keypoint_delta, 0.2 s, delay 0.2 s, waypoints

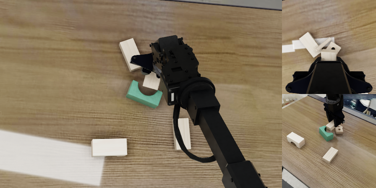R 159 665 208, 5 98 21, 97 0 -24, 28. Camera 725, 19 95 23, 98 -19 0

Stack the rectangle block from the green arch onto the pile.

R532491472494503464470505479
